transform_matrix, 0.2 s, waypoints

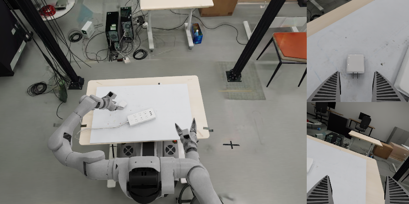R 355 -258 187, 92 0 -39, 14 -94 32, 119. L 562 230 59, 38 -31 -87, -63 -78 1, 76. Camera -150 -44 1375, 49 0 -87, -2 -100 -1
right matrix: 0.363 0.135 0.922 0.355 0.345 -0.939 0.002 -0.258 0.865 0.318 -0.388 0.187; gripper: 0.119
left matrix: 0.678 -0.629 0.380 0.562 -0.545 -0.777 -0.315 0.230 0.493 0.006 -0.870 0.059; gripper: 0.076

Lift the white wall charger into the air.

left matrix: 0.675 -0.629 0.387 0.577 -0.545 -0.778 -0.314 0.224 0.498 0.001 -0.867 0.052; gripper: 0.078
